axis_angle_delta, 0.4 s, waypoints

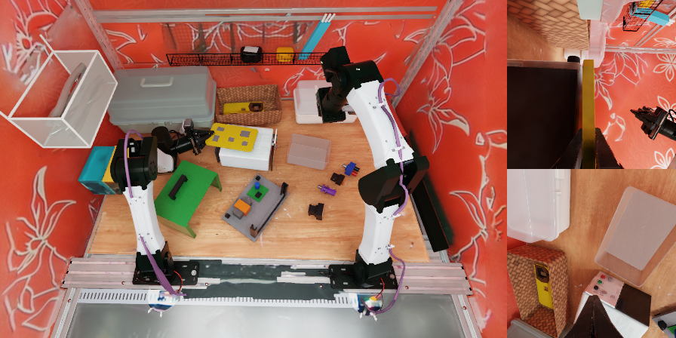R 444 -186 239, 39 3 -92, -91 -14 -39, 0. L 483 198 91, 45 -89 -1, 6 2 100, 7. Camera -117 12 845, 51 3 -86, 2 -100 -2

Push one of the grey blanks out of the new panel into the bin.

right rotation: -0.22 0.24 0.95 0.2
left position: -1.0 -3.8 8.2; rotation: 0.21 -0.76 0.61 3.2; gripper: 0.0
